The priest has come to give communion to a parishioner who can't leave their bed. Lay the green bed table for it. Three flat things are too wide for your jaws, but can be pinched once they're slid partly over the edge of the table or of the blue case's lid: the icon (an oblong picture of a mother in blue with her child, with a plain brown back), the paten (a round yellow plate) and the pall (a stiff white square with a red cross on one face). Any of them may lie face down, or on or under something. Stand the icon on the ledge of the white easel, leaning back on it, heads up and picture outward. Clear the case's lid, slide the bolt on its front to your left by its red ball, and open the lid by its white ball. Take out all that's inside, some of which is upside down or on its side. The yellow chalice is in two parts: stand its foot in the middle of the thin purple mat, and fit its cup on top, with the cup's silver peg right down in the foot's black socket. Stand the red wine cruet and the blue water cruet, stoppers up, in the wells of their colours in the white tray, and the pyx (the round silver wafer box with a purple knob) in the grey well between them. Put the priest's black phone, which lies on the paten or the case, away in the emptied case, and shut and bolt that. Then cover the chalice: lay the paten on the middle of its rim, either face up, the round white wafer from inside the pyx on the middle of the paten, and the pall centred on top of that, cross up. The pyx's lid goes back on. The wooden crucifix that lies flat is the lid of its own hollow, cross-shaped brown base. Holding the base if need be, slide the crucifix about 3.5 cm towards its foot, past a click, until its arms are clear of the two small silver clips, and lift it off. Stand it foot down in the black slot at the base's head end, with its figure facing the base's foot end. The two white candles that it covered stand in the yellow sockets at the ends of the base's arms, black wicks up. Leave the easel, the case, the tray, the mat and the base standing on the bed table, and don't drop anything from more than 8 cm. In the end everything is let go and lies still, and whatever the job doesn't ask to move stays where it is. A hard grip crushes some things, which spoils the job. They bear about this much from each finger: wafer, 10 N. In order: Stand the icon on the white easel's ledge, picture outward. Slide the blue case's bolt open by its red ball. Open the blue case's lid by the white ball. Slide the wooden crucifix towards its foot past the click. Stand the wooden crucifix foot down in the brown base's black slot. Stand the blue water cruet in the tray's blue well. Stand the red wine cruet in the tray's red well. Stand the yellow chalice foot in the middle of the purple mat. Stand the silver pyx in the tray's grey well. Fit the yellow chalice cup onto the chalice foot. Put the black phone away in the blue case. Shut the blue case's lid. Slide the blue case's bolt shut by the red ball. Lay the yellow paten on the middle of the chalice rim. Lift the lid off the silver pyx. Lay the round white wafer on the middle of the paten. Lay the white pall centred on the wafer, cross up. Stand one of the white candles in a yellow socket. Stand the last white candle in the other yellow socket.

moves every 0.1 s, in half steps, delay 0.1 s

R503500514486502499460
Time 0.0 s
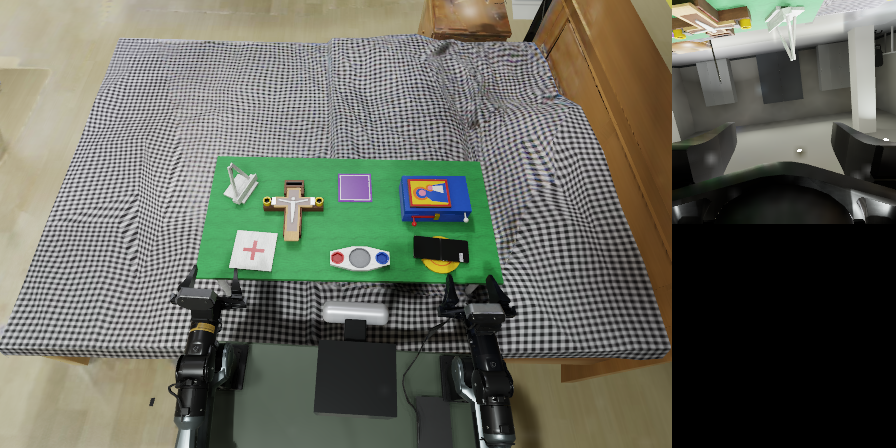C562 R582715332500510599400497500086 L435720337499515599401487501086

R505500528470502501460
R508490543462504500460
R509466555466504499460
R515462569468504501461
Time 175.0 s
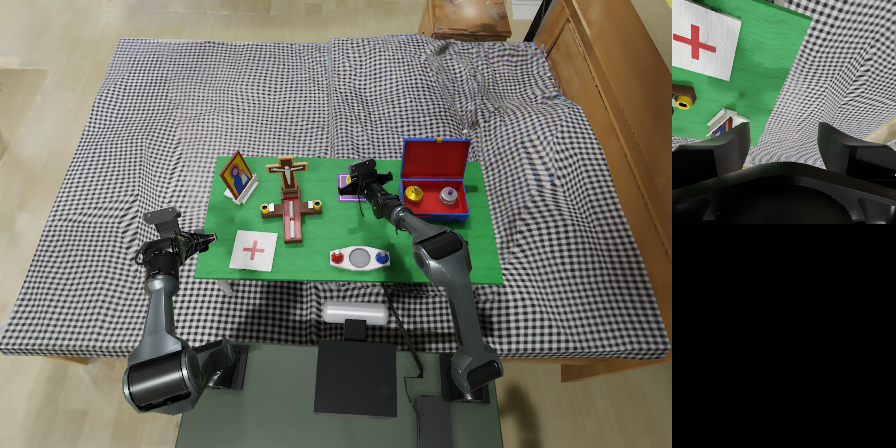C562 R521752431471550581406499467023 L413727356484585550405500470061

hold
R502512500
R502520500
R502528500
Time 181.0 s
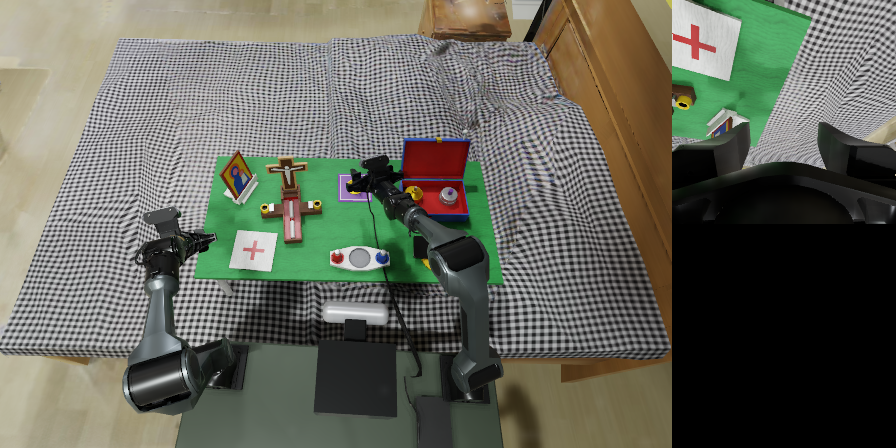C562 R528736424471549582405492471069 L413727356484585550405500470061

R610420491477526514500
R610442491475528513500
R604458492475528511500
R588474491479524508500
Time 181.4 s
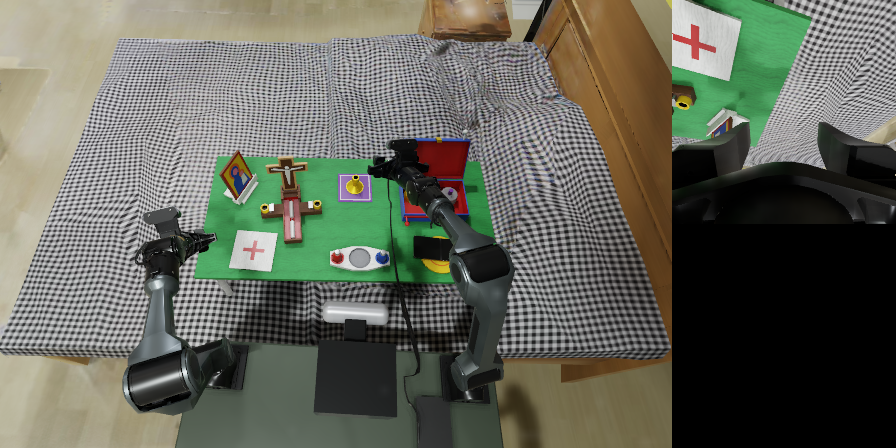C562 R544724423478556580403482486069 L413727356484585550405500470061

R588488491477526506500
R592496491474528505500
R580500492478524504500
R581506490476526502500
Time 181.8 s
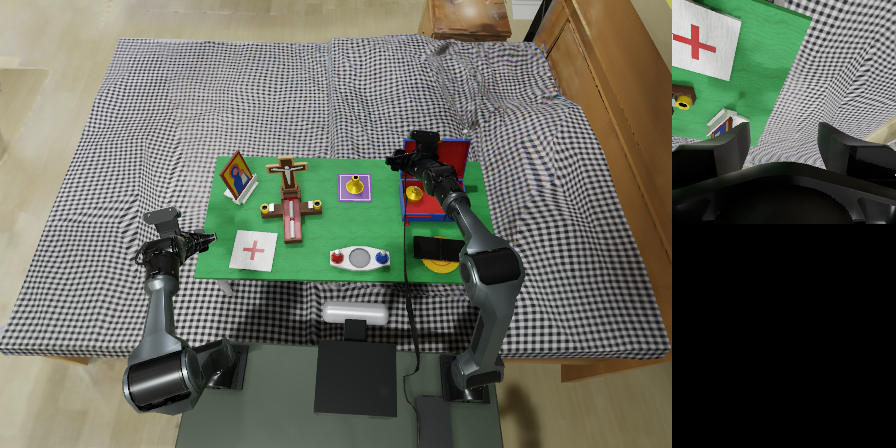C562 R557721422487564576403478502069 L413727356484585550405500470061

R585514488474530503500
R569514489478524502500
R575530489476526502500
R581544488470530501500
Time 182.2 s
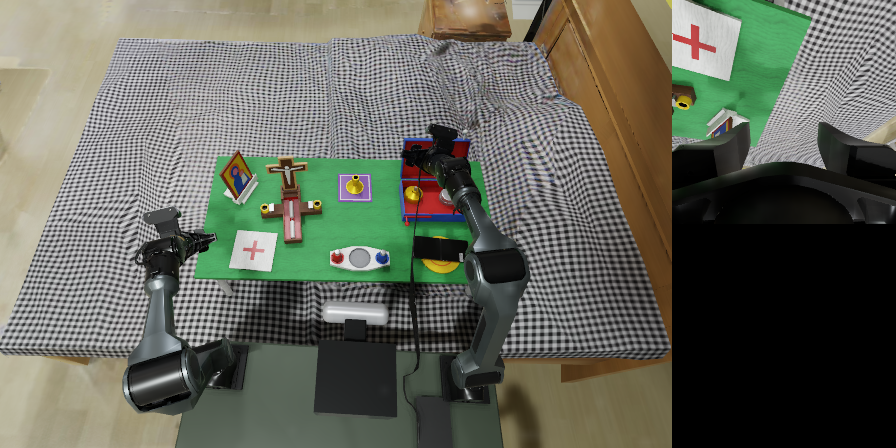C562 R568721421496571571404476518069 L413727356484585550405500470061

R567540489474524501500
R571548485472526501500
R573554483470528499500
R561548484474524499500
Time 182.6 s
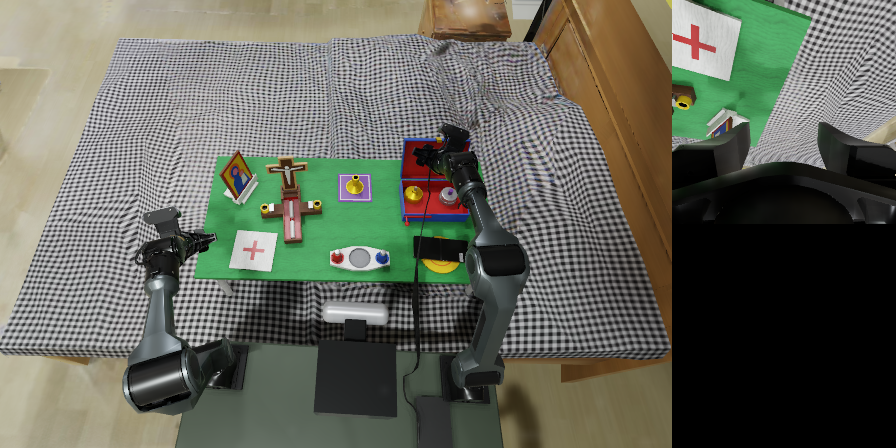C562 R577726421503578563408478532069 L413727356484585550405500470061

R563558482472526499500
R565566482468528499500
R558560480472524497500
R556570476470524497500
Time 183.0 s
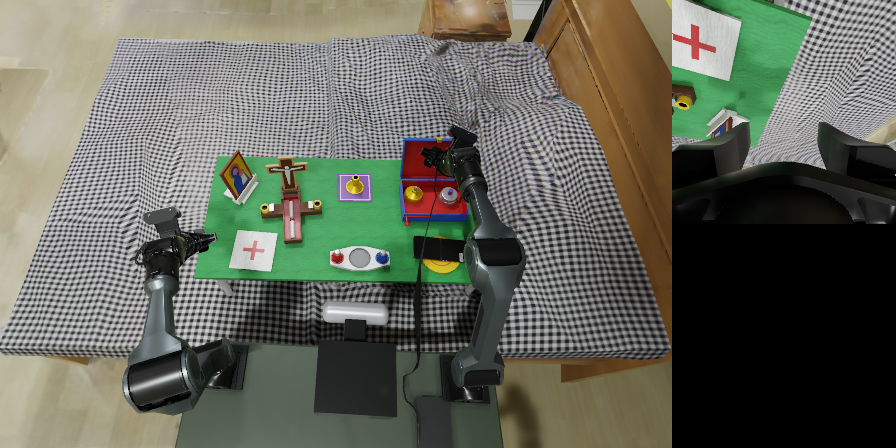C562 R585733421510584553413481546069 L413727356484585550405500470061

R554574477469522495500
R552574477467522495500
R546572473469520495500
R537562472473516495500
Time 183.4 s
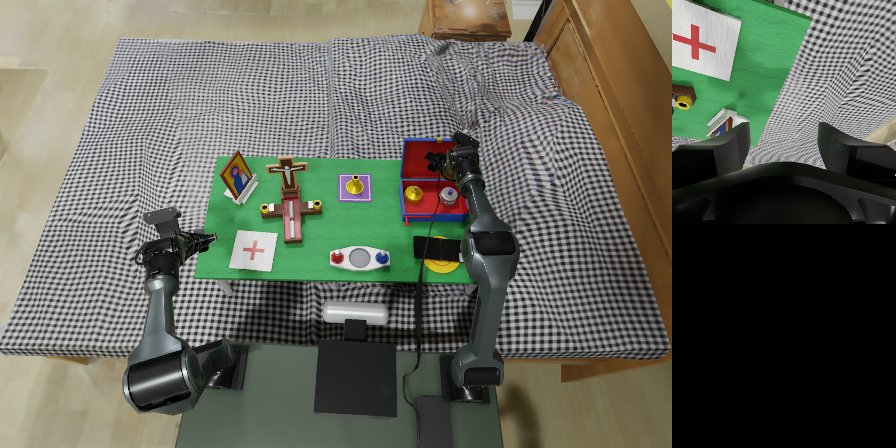C562 R590743420515589542419487557069 L413727356484585550405500470061

R529550473477514494500
R528540473479512494500
R525532471479510494500
R523528472480508496500
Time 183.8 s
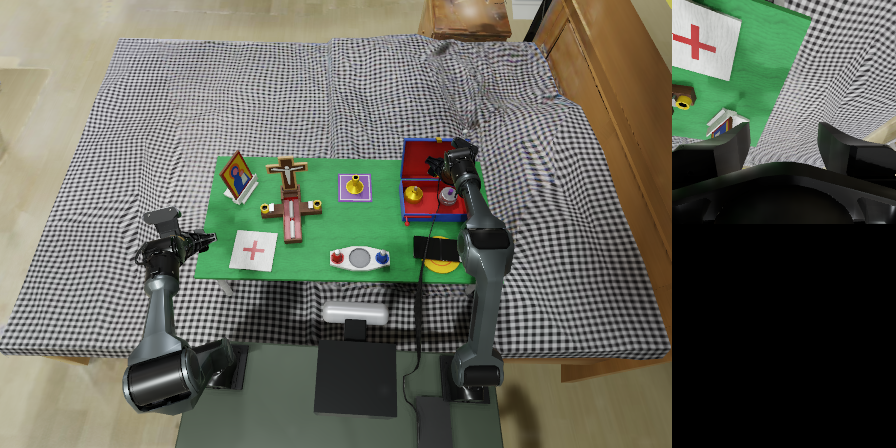C562 R592751420518592536422491562069 L413727356484585550405500470061

R523526472481508496500
R525524469481508494500
R525524469481508494500
R525522469481508494500
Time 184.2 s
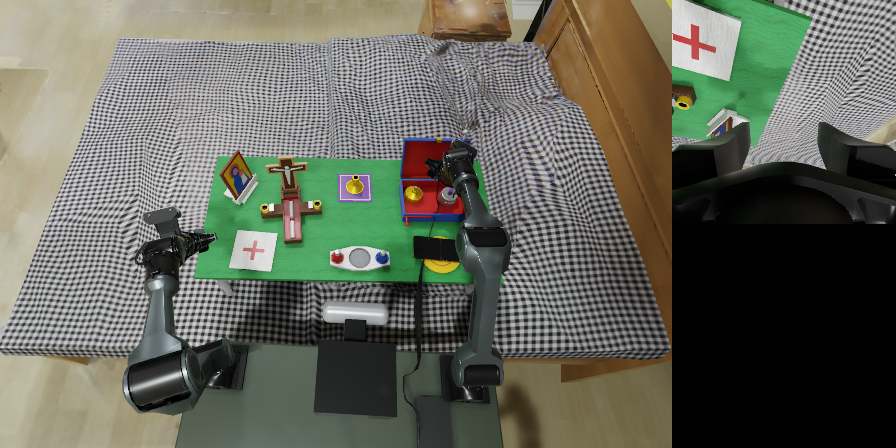C562 R593754420518593533423493563069 L413727356484585550405500470061

R523516470483506496500
R521510470483506496500
R521506470485506495500
R521506470485506495500
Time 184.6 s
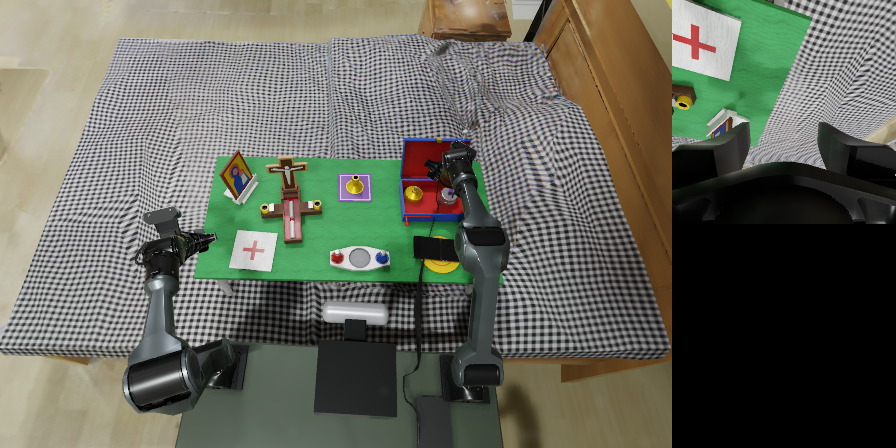C562 R593756420519593532423494564069 L413727356484585550405500470061

R521506470485506495500
R521506470485504495500
R519506472487504495500
R514504481490502497500
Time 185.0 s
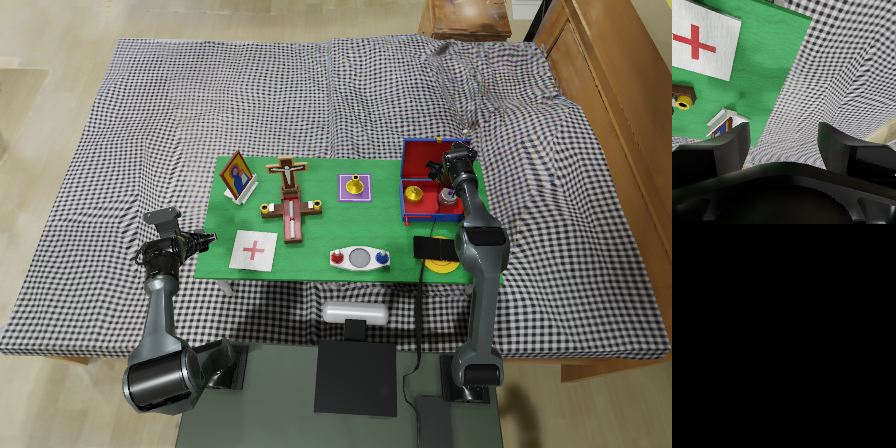C562 R594756419520594529424496565069 L413727356484585550405500470061

R507502487494502497500
R503502492
hold
hold
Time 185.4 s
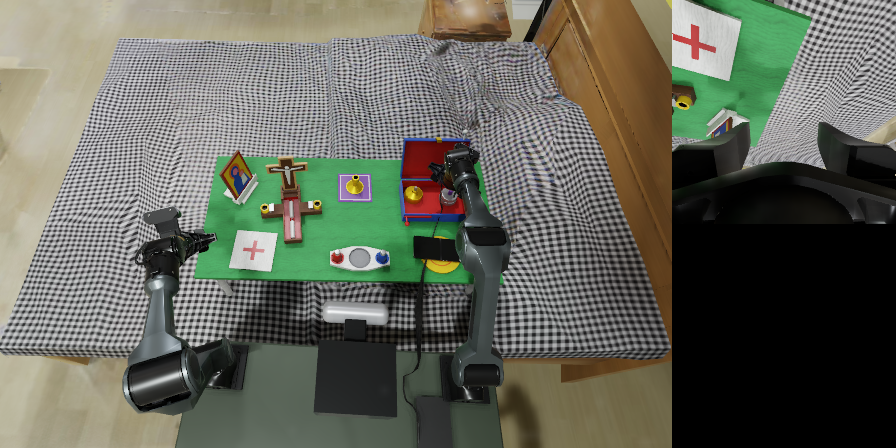C562 R596756417522594526425499566069 L413727356484585550405500470061

R496502498
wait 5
R498518500
R500532502498498502500
R500530504
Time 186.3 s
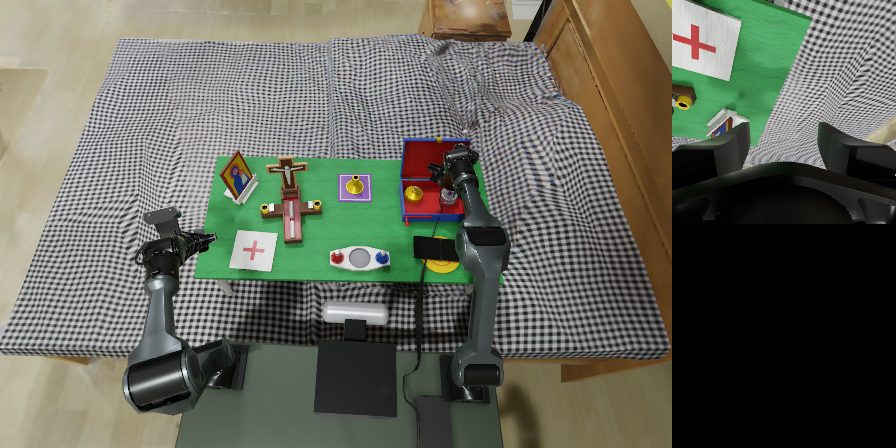C562 R596757416522594525425500566069 L413727356484585550405500470061

R501530508
R503528510
R505526512
R505520510
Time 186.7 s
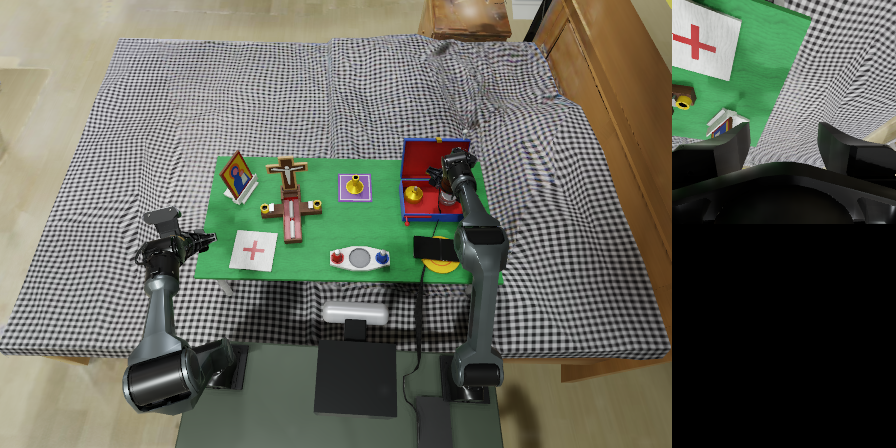C562 R596762416522595524425501566069 L413727356484585550405500470061

R507516509
R507516509
R507518509
R509518509
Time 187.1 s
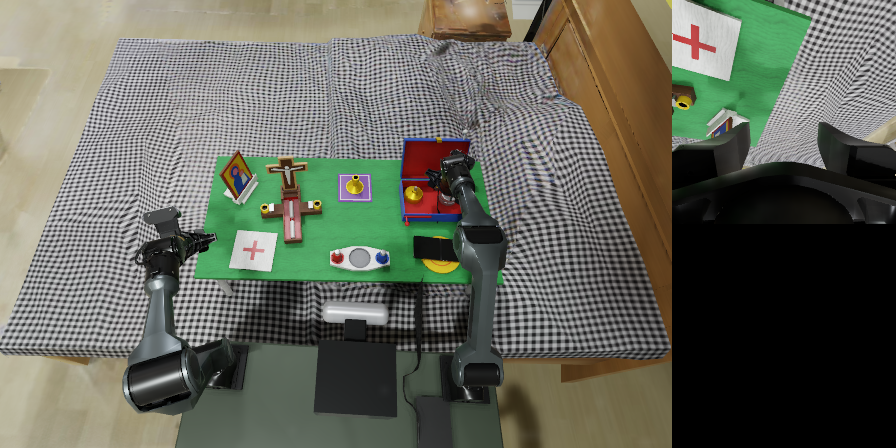C562 R595764417521595524424501565069 L413727356484585550405500470061

R509516509
R511510507
R509506507
R509502507
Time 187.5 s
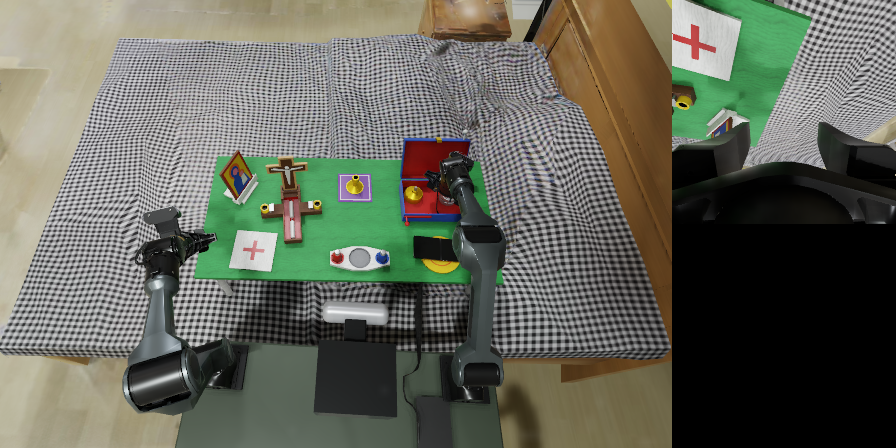C562 R595767417521595524424501565069 L413727356484585550405500470061

R509502507
R509500507
R509500507
R507498505
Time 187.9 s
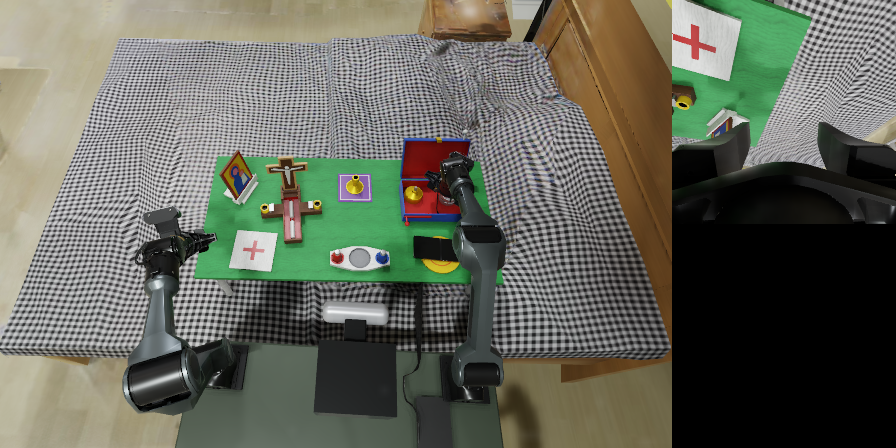C562 R596767417521595524424501565069 L413727356484585550405500470061

R504498504
hold
hold
hold
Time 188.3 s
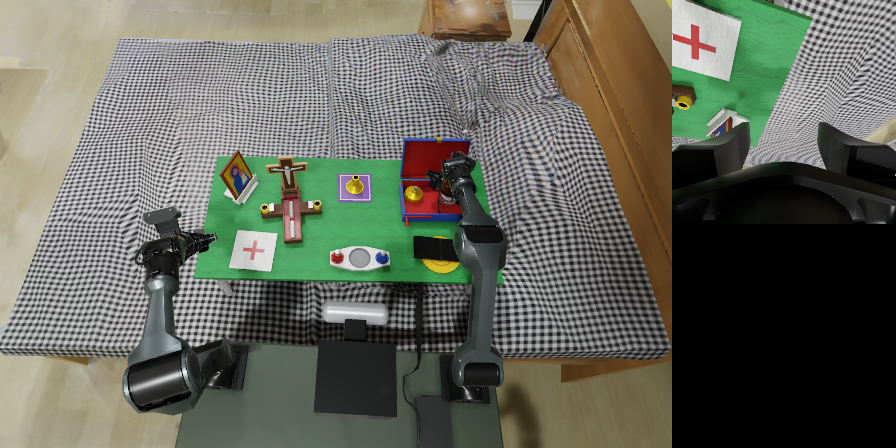C562 R597767418521595525424500566069 L413727356484585550405500470061

R498500500502500500495
R498500500502500500495
R498500500500500500490
R500496500500502500490
R500496500500502500490
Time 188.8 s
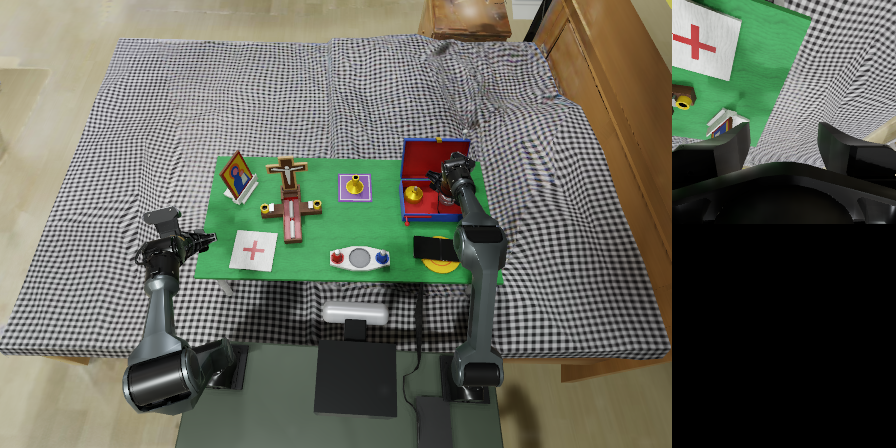C562 R597768418521595525424499565059 L413727356484585550405500470061

R500496500500502500490
R500496500500500500495
R500496500500500500495
R500496500500500500495
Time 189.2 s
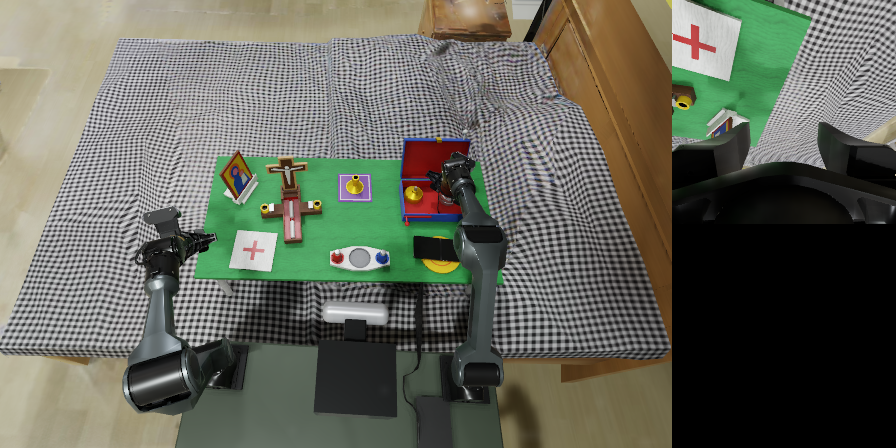C562 R597767418521595525425499566057 L413727356484585550405500470061

R500496500500500500505
hold
hold
hold
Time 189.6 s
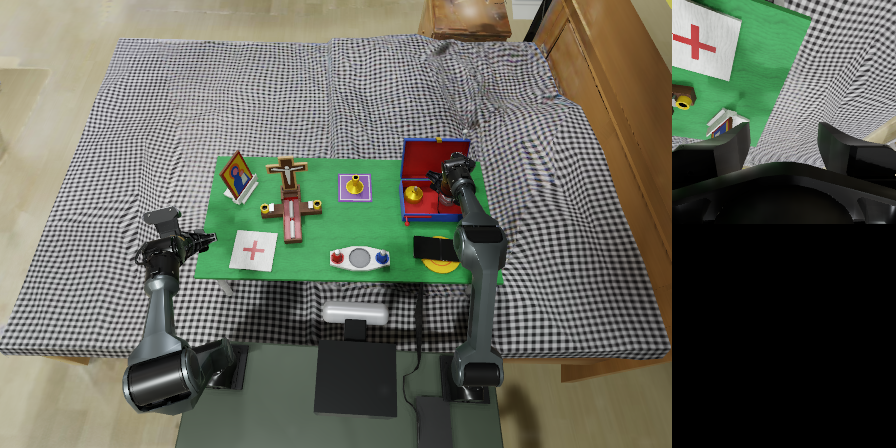C562 R597767417521595525425500566057 L413727356484585550405500470061

hold
R500472502
R500450502
R496412498502492500500
R492386499504484500500
R481376490504470500500
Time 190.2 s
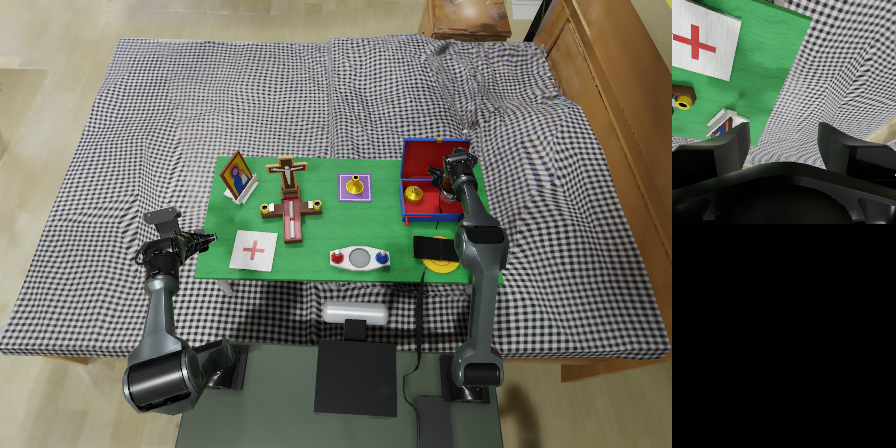C562 R596760417521595524424500565057 L413727356484585550405500470061

R472380483502460498500
R461398476502452498500
R453416470500450498500
R444434465500448500500
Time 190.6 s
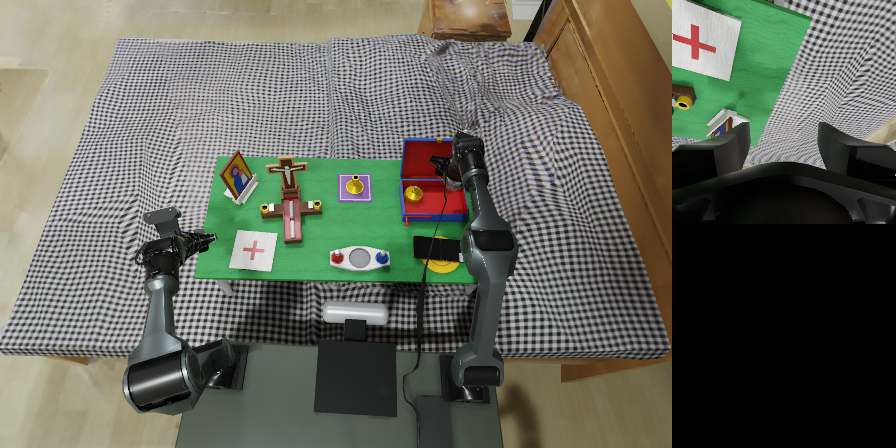C562 R593740415516594530412499548057 L413727356484585550405500470061

R436446462498448500500
R432456462498448500500
R430462463500448500500
R428470461500450500500
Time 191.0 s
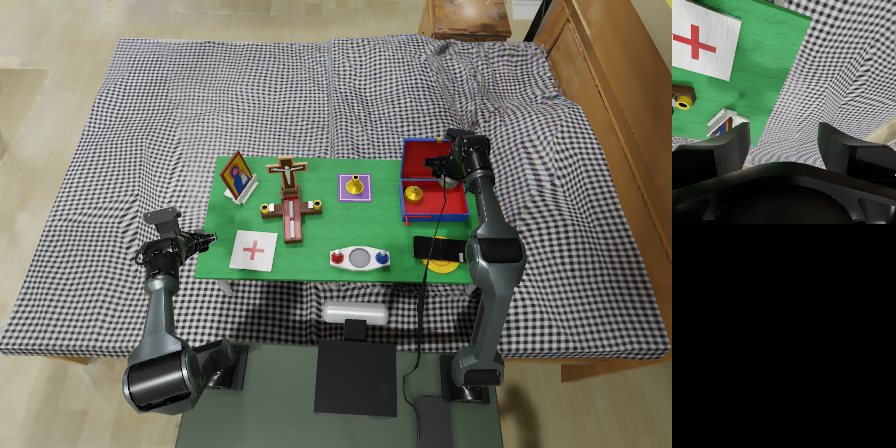C562 R585729409507594533403500522057 L413727356484585550405500470061

R428474461500450502500
R426482461500450502500
R424486461500448502500
R422494459498448502500
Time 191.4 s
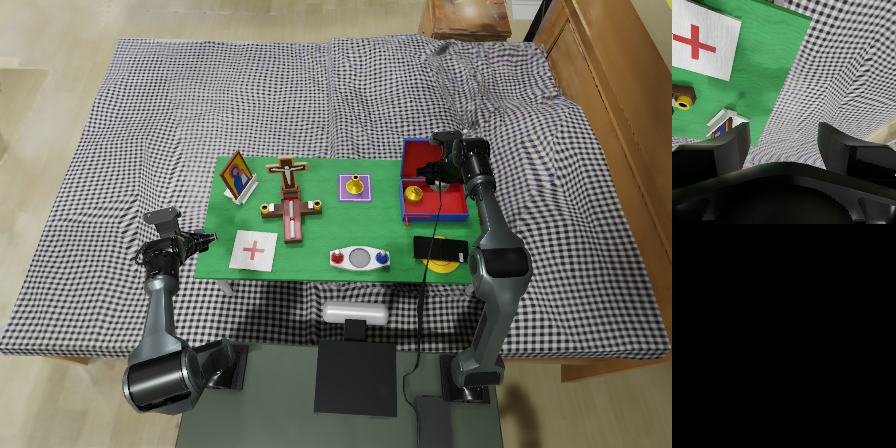C562 R575723401499594534400501496057 L413727356484585550405500470061

R420498460498448504500
R417504458498450504500
R417508458498450504500
R417514458498450504500
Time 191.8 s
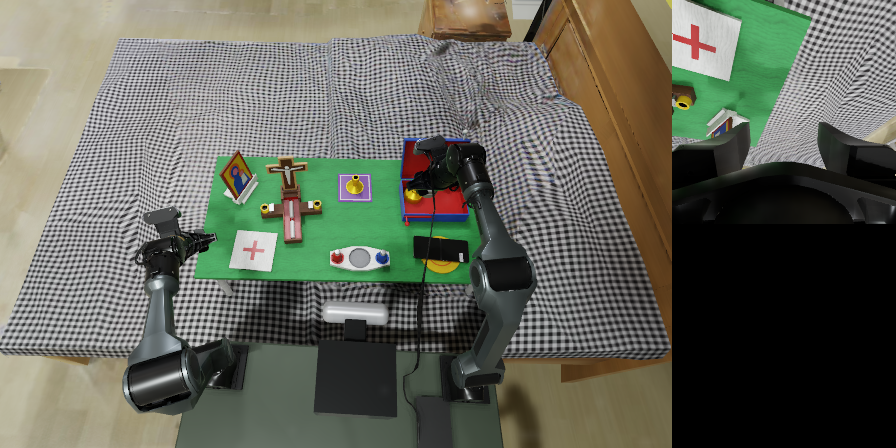C562 R565719394491594532405502468057 L413727356484585550405500470061

R417518458498450504500
R417522458499450506500
R416526460499450506500
R416530462499452506500
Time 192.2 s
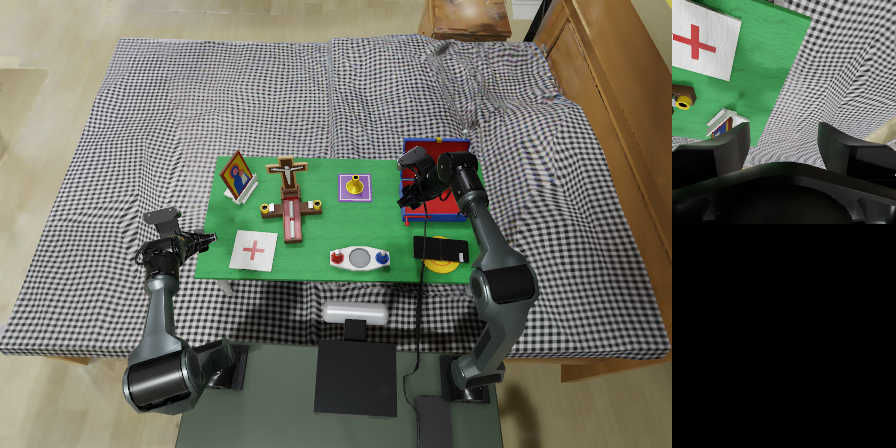C562 R555719386483595528418502443057 L413727356484585550405500470061

R416534462499452506500
R416542462497452506500
R418546462497452506500
R418552462497452506500
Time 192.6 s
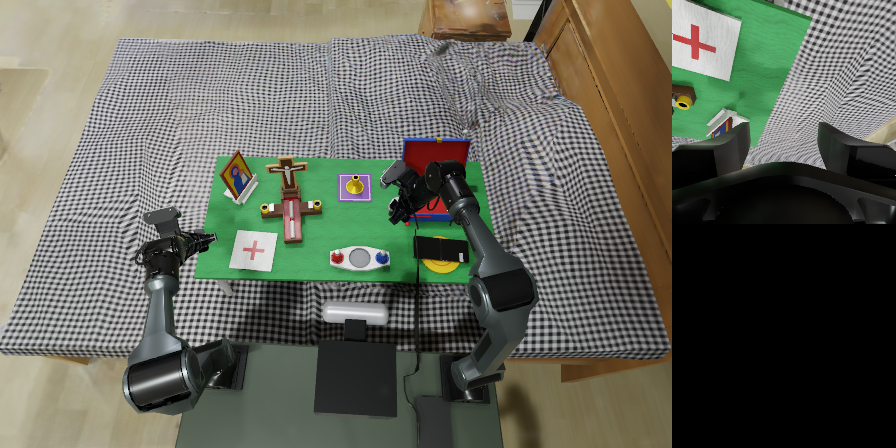C562 R545722378477595522436503423057 L413727356484585550405500470061

R420558460495452509500
R422566459495452509500
R424572459495452507500
R428584463493454507500
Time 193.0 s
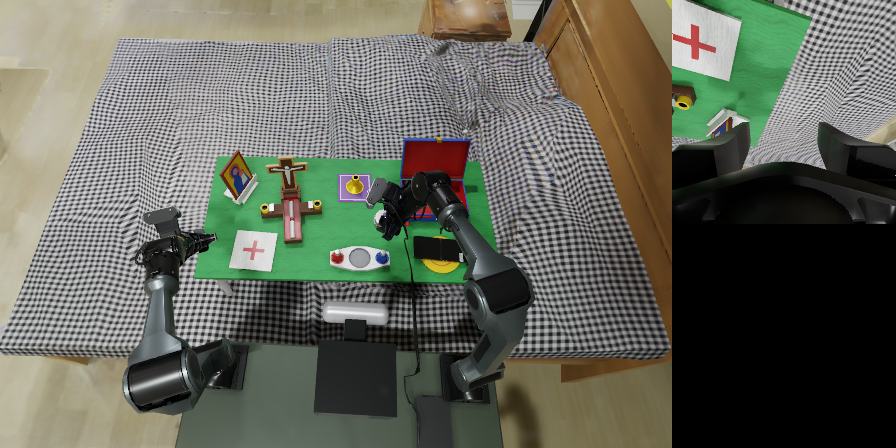C562 R536728372472595516460504408057 L413727356484585550405500470061

R432596464491456507500
R447582473491470507500
R455586474491474507500
R459592476490476505500
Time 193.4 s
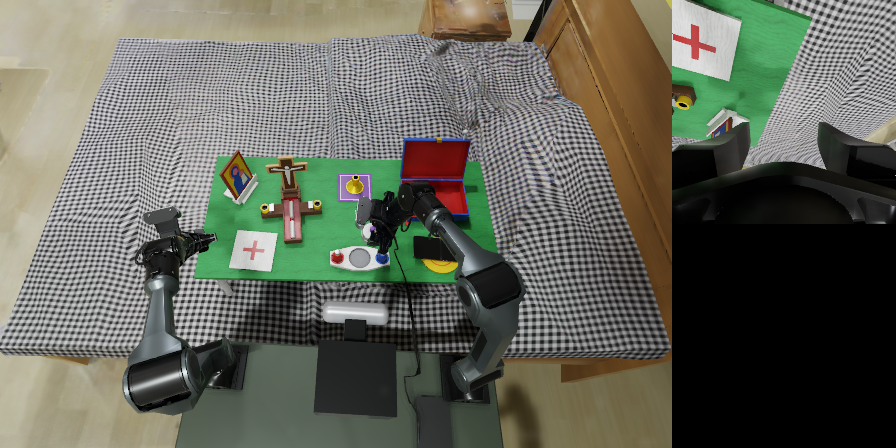C562 R529738368470595509483504402057 L413727356484585550405500470061

R459598476488474505500
R468576477488482505500
R474568480489492507500
R480564484489498507500
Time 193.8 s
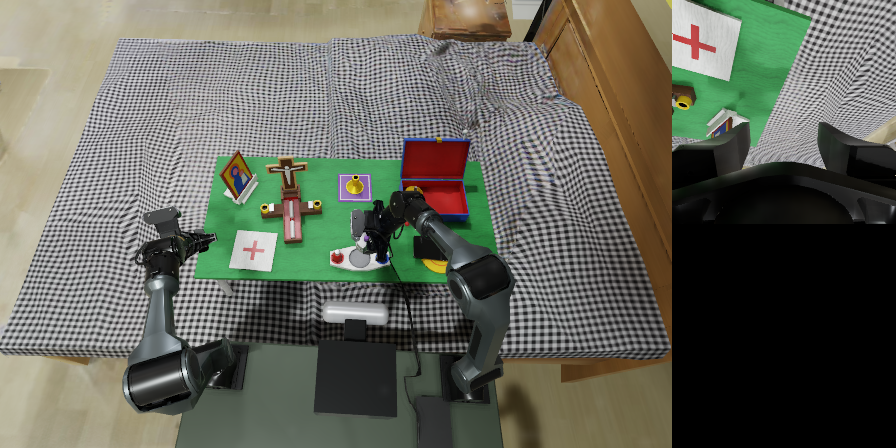C562 R526747366469595505497504400057 L413727356484585550405500470061

R480566484489502507500
R482564482486502505500
R484556481486502505500
R484550481486502505500
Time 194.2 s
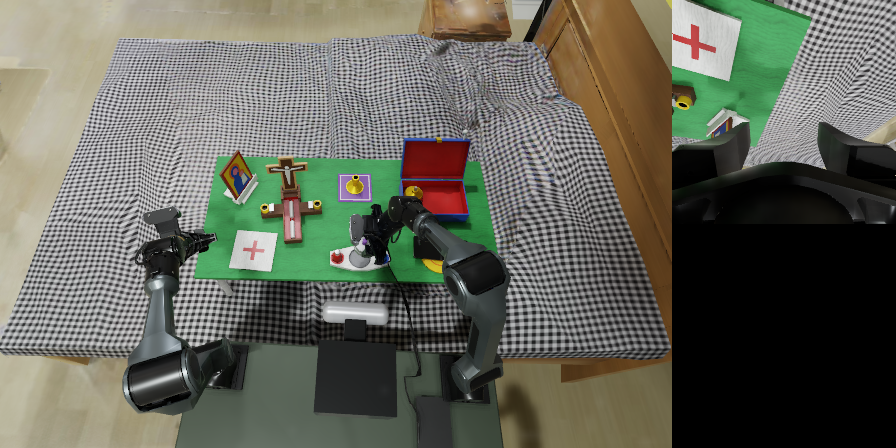C562 R525753366468595505499504400057 L413727356484585550405500470061

R484548479488502505500
R486546479488502505500
R486546479486504505500
R486546479486504505500
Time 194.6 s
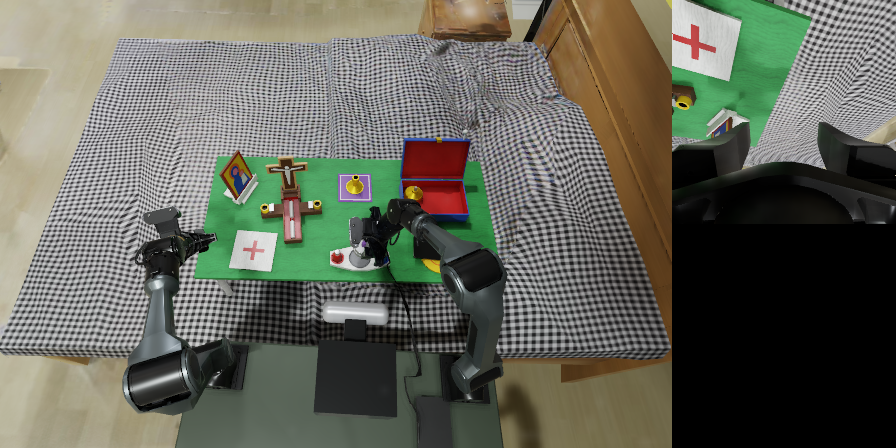C562 R525756367468595505500505400057 L413727356484585550405500470061

R486540477486504505500
R488534477486504503500
R488530477486504503500
R488528477486504503500
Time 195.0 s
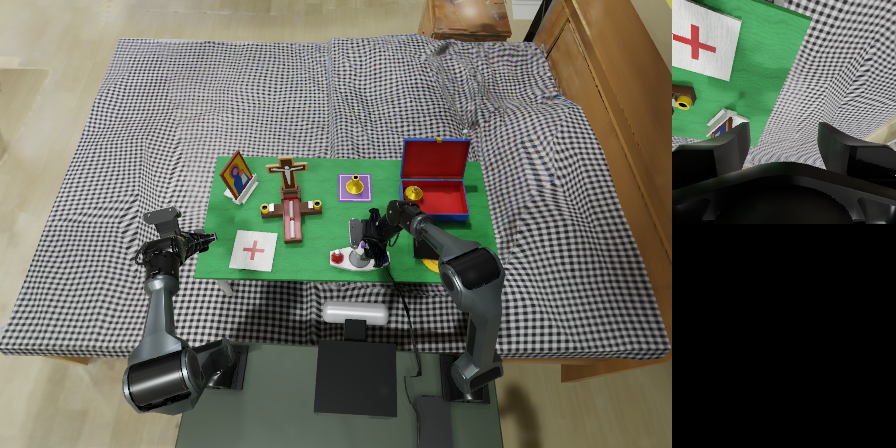C562 R525758366468595504500505400057 L413727356484585550405500470061

R488528479486504505500
R488528479488504505500
R490524481490504503500
R495514486492502503500
R495506494
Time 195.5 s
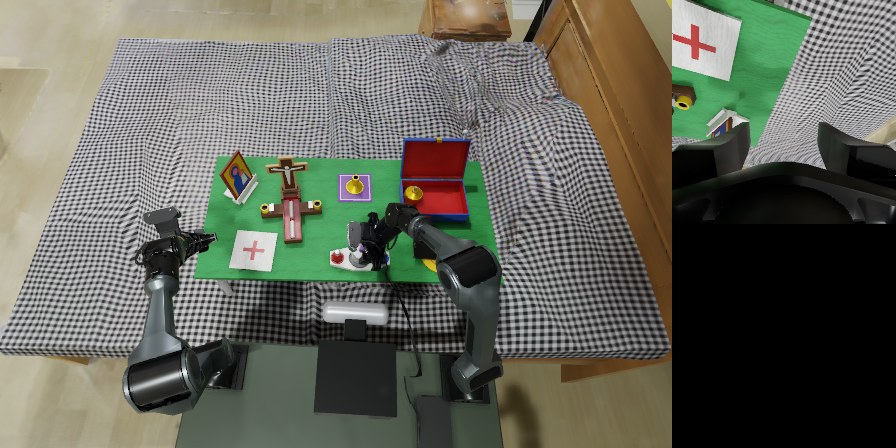C562 R524761364467594501499500400057 L413727356484585550405500470061

hold
hold
hold
hold
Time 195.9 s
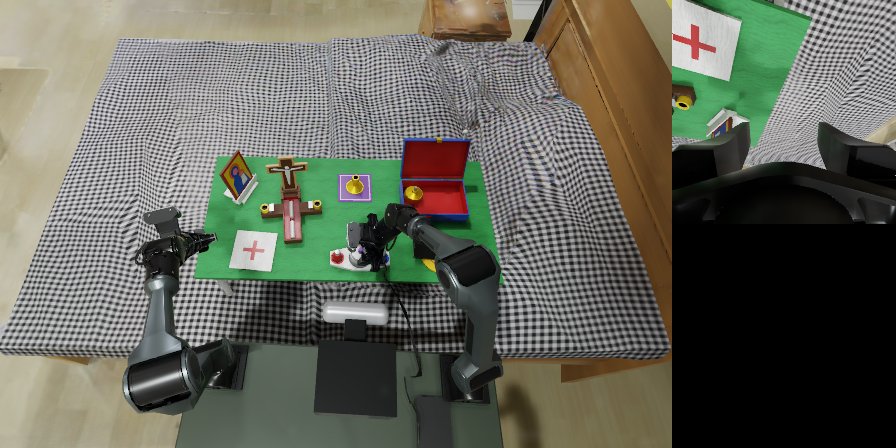C562 R523762364466594500498499400057 L413727356484585550405500470061

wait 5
R502506502
R502512502
R502516502
R502516500
R502510500
R504506498
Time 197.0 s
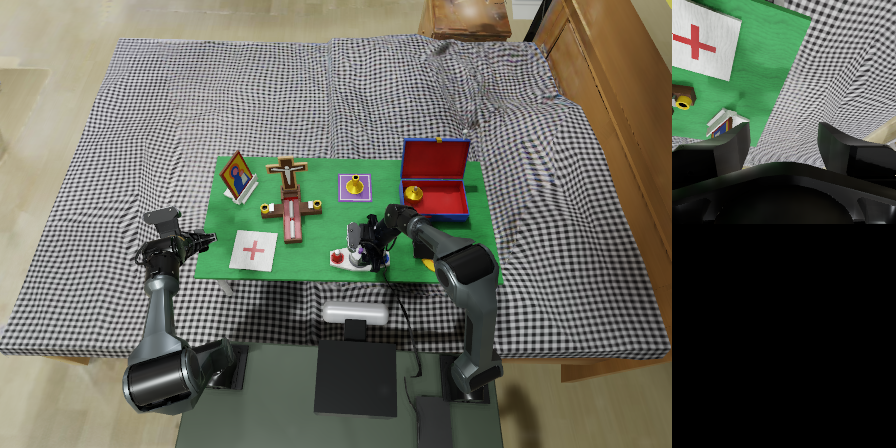C562 R523764364466594500499499400057 L413727356484585550405500470061

R504504496
R504504496
R502510496
R502516498
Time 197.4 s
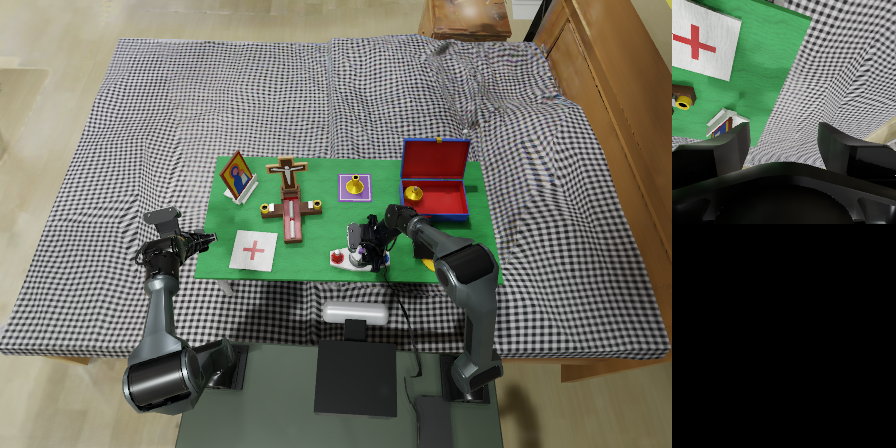C562 R523764364466594499499499400057 L413727356484585550405500470061

R500516498
R500510498
R500506498
hold
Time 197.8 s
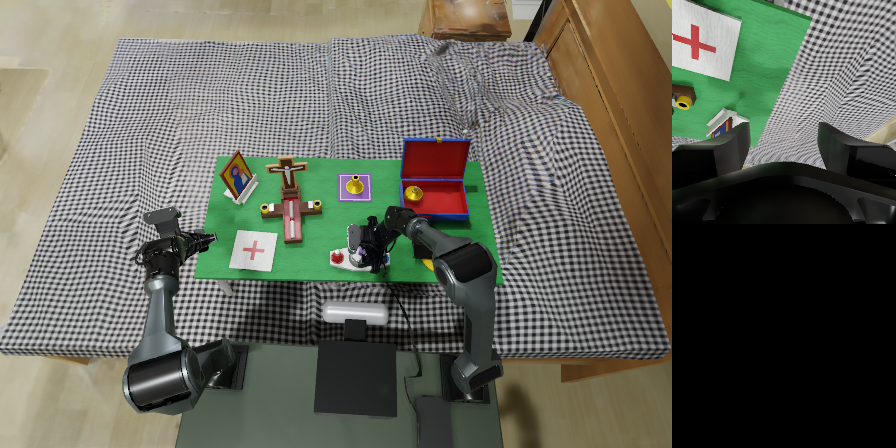C562 R523766364466594500498499400057 L413727356484585550405500470061

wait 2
R500504498
R500506498
R500506498
hold
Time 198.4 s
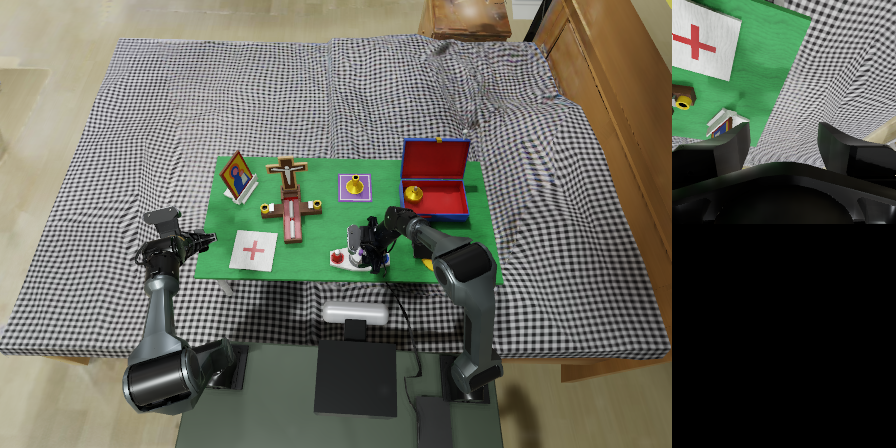C562 R523767364466594500498499400057 L413727356484585550405500470061

hold
hold
hold
R500500498502500498514
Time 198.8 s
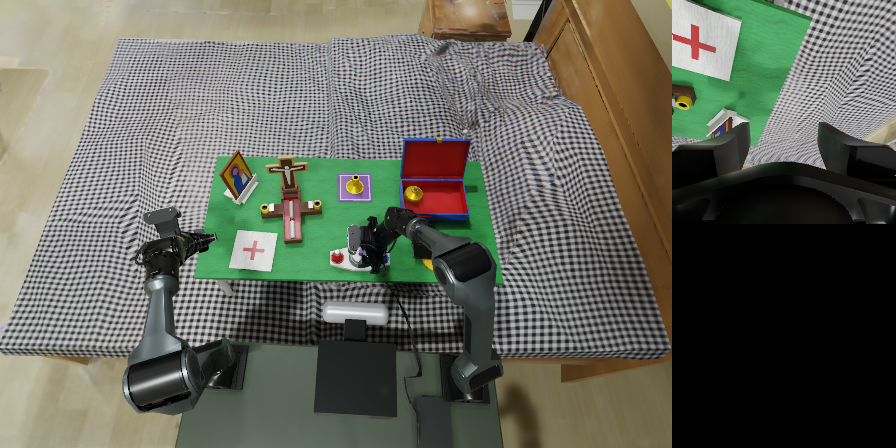C562 R523767364466594500498500400057 L413727356484585550405500470061

R500500498502500498514
R500500498500500498508
hold
hold
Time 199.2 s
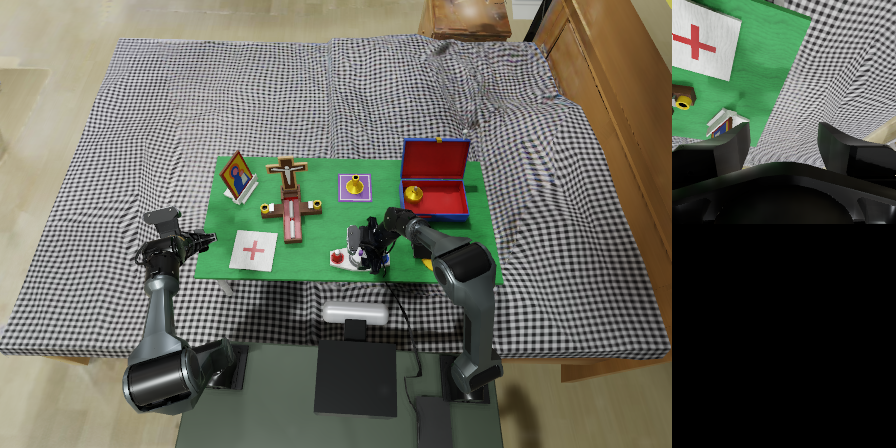C562 R523767364466594500498500400070 L413727356484585550405500470061

hold
hold
hold
R506478501
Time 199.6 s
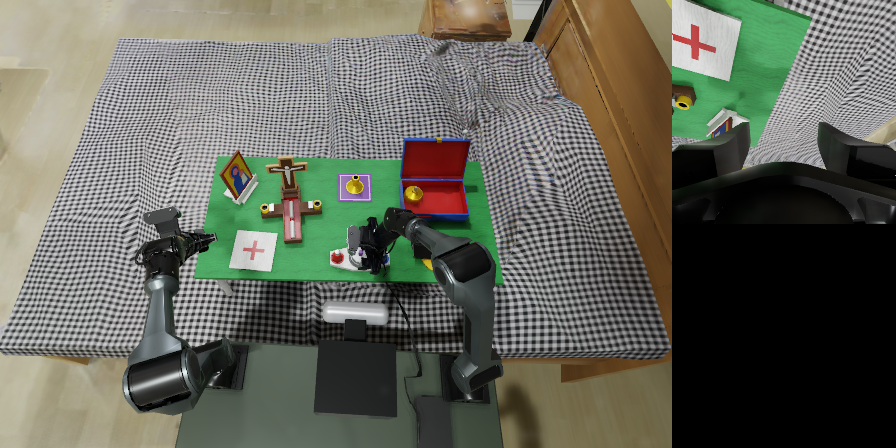C562 R523767364467594500498500400070 L413727356484585550405500470061

R510460499
R516444498
R520438502
R519458504
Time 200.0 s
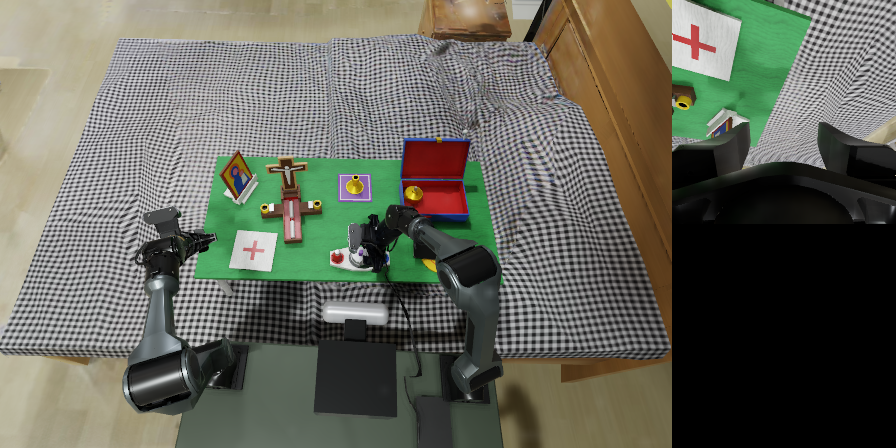C562 R524761364467594501499500400070 L413727356484585550405500470061

R512478503
R506496501
R504500504
R504500504
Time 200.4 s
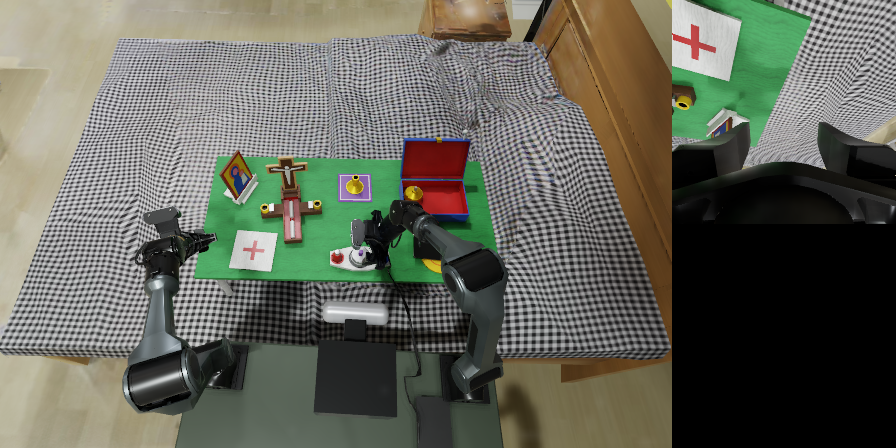C562 R526757364467594501499500400070 L413727356484585550405500470061

R504500504
R504500504
hold
hold
hold
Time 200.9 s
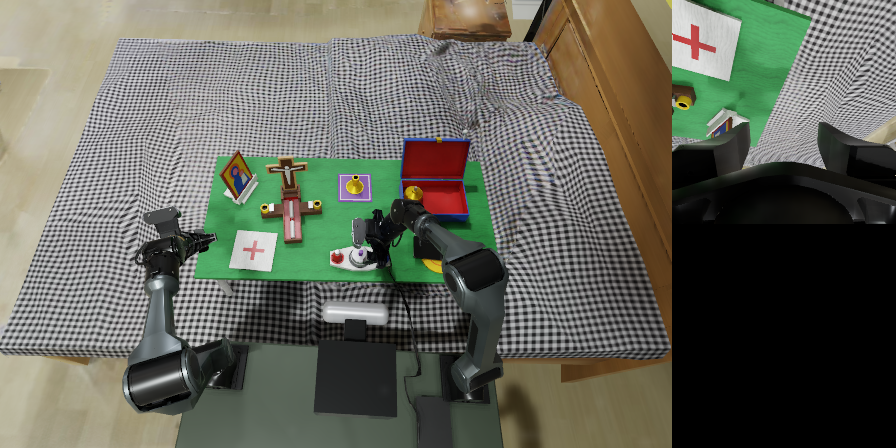C562 R526757364467594501498500400070 L413727356484585550405500470061

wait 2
R505478506498506502495
R509454513500514502495
R523426530500528502490
R532406543502538502490
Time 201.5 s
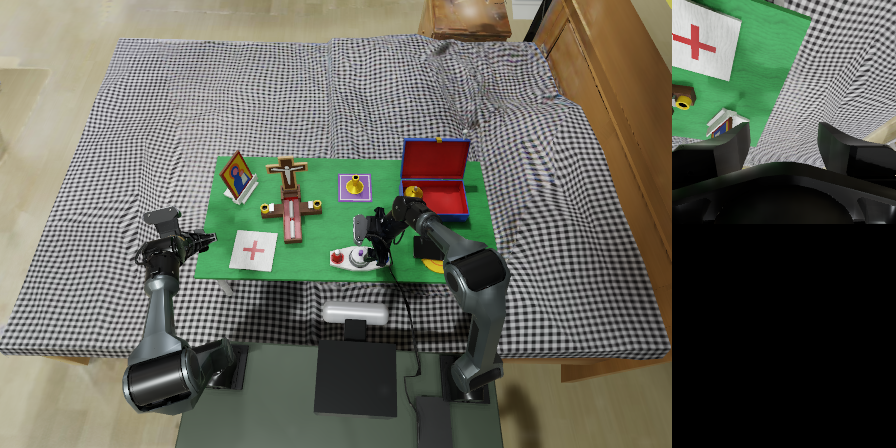C562 R527753366466594501494499400063 L413727356484585550405500470061

R544408554502544502490
R548418558500546500490
R550434561500546500490
R550444563502546500490
